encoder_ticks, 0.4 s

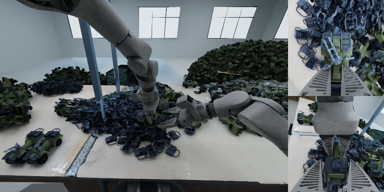R joints -82 -48 -3 -135 12 -47 51, 258 -75 209, 49 66 -57, 87 -39 30, 82. L joints -49 1 145 -99 107 -19 25, 295 -25 176, 27 -14 -95, 86 -41 31, 29. Base. Camera -241 26 605, 89 0 -46, 0 -100 0
1113,1505,2018,510,2182,1510,2631,82,1495,2054,3693,927,3265,1834,2336,29,0,0,2048

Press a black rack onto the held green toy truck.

1109,1505,2022,509,2182,1508,2629,86,1495,2054,3691,927,3265,1834,2336,0,0,0,2048
